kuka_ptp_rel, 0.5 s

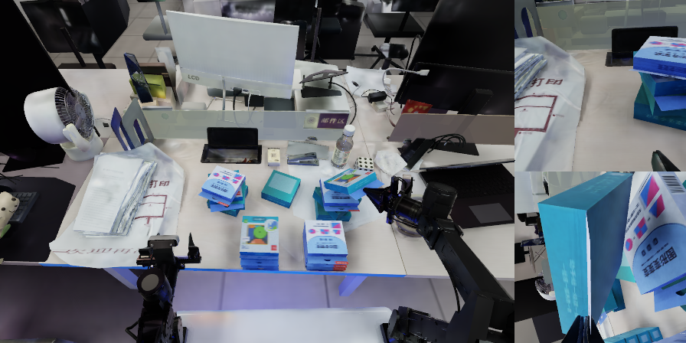R joints -16 70 41 0 -53 68, 351 -262 203, 72 61 -32, -28 -17 -95, 2. L joints 4 1 1 -6 0 5, 244 313 142, 99 5 -15, 4 -100 -7, 88. Camera -99 62 858, 63 1 -77, -1 -100 -2

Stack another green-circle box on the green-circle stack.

R: PTP_REL {A1 0.00, A2 -0.36, A3 0.11, A4 0.60, A5 0.10, A6 1.02}
R: GRIP(0.0)
